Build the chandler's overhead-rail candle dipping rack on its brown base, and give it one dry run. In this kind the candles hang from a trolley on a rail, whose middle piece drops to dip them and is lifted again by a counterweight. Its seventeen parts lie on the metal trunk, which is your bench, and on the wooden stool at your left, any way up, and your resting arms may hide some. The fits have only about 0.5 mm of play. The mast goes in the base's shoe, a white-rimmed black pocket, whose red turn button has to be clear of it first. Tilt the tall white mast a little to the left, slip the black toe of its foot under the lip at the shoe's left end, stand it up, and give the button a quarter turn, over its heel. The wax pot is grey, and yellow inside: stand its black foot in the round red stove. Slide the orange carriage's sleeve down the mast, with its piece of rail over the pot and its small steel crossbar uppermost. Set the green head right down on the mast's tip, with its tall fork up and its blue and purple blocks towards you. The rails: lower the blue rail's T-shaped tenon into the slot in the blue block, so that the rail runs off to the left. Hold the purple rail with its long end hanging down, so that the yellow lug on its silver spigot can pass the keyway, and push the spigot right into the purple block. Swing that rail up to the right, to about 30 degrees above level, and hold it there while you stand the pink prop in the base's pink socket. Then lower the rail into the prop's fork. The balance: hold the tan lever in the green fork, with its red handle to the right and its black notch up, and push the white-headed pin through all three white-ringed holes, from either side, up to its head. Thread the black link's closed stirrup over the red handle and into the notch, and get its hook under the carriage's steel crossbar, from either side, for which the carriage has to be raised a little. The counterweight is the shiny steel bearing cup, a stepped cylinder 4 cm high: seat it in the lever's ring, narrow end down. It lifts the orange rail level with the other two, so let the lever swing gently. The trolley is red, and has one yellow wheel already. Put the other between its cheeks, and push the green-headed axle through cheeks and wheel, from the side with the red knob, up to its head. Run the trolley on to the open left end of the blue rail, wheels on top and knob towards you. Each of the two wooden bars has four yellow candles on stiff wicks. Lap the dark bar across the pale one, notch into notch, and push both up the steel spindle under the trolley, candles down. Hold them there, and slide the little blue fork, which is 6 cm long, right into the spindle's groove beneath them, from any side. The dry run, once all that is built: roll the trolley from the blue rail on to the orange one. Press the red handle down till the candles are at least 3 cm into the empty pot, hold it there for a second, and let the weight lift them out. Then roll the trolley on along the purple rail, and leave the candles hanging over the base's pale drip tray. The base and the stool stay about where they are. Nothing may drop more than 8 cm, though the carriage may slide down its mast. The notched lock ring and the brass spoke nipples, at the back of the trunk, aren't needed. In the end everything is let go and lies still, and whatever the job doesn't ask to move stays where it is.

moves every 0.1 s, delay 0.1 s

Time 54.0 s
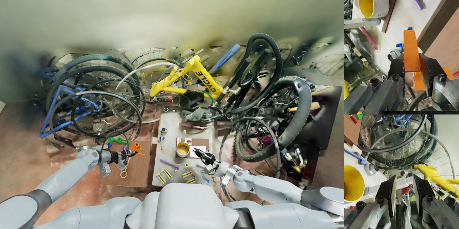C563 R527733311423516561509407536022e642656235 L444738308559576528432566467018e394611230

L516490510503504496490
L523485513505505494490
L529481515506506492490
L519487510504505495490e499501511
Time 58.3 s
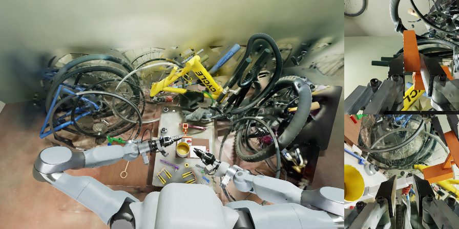C563 R527733311423516561509407536022e642656235 L512713324596501528500600499018e381650275

L498504499
L498507501
L499507501
L500506501
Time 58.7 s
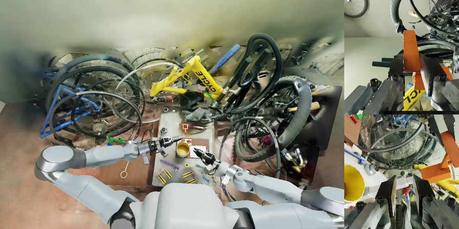C563 R527733311423516561509407536022e642656235 L512715324596499528501600500018e381651276

L500506500
L500507500
L499508501
L499507501
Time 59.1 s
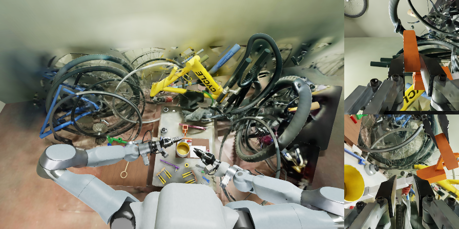C563 R527733311423516561509407536022e642656235 L512718324596499528501600500018e382653278

L500508501
L500507500
L500507500
L499508501
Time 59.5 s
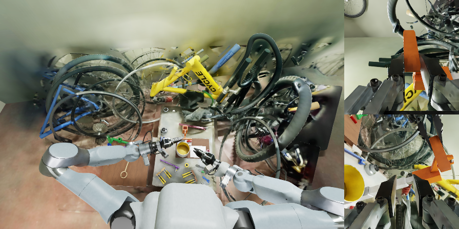C563 R527733311423516561509407536022e642656235 L512720324596499528501600500018e383654280

L499508501
L500508501
L500508500
L500507500
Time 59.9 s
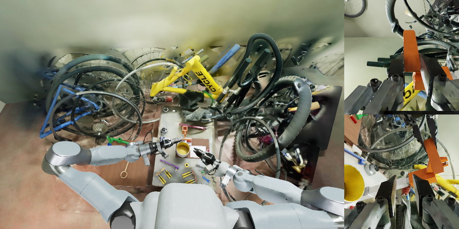C563 R527733311423516561509407536022e642656235 L512723324596499528501600500018e384655282

L499507500
L500508500
L500508501
L500508501
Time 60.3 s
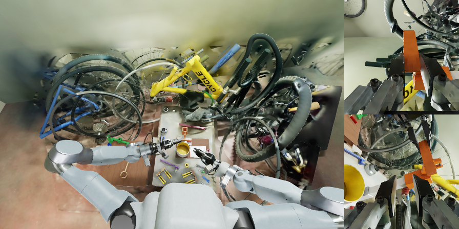C563 R527733311423516561509407536022e642656235 L512726324596499528501600500018e385657284

L499508500
L499508500
L500500500500500500490
hold
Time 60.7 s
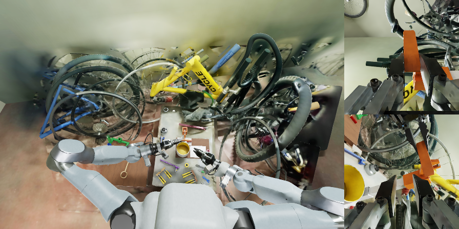C563 R527733311423516561509407536022e642656235 L512727324596498528502600500018e385658285

hold
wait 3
L499501500
L499501500499500502490
hold
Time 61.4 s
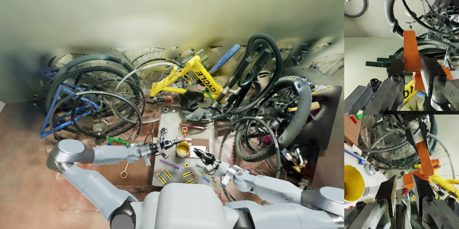C563 R527733311423516561509407536022e642656235 L512727324596499528501600500018e385658285

L499502500
L499505500
L499508500
L500508500
